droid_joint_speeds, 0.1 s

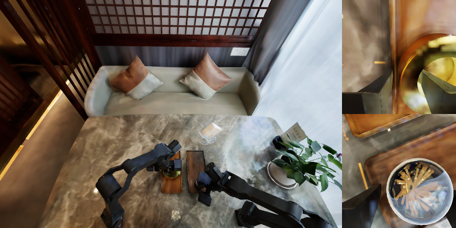R joints 46 65 25 -23 -8 -17, 149 -116 31, 20 43 -88, 91 -42 1, 66. L joints -45 105 69 -52 0 -44, 231 78 30, 1 -2 -100, -1 -100 2, 34. Camera -42 61 877, 63 -2 -78, -1 -100 2

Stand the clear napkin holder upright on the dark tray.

[-0.03, -0.18, 0.09, -0.24, -0.02, -0.02, 0.24, 0.00, -0.06, 0.03, -0.06, 0.00, 0.01, 0.59]
